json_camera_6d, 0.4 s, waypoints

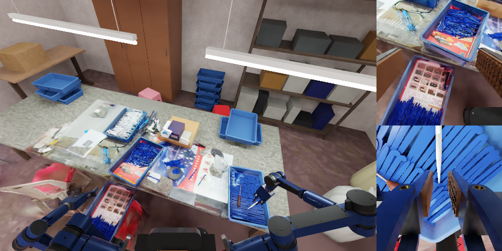R 479 539 1144, -15 75 65, 50 62 -61, 17. L -576 373 960, 4 -9 99, 100 -6 -5, 75. Camera 1298, 3 -71 -71
{"right": {"position": [0.479, 0.539, 1.144], "rotation": [0.855, -0.232, 0.463, 0.496, 0.622, -0.605], "gripper": 0.017}, "left": {"position": [-0.576, 0.373, 0.960], "rotation": [-0.061, -0.994, -0.092, 0.997, -0.056, -0.049], "gripper": 0.075}}

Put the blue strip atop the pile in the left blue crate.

{"right": {"position": [0.479, 0.536, 1.143], "rotation": [0.854, -0.234, 0.464, 0.498, 0.624, -0.602], "gripper": 0.017}, "left": {"position": [-0.592, 0.350, 0.940], "rotation": [0.320, -0.939, -0.126, 0.947, 0.322, 0.011], "gripper": 0.075}}
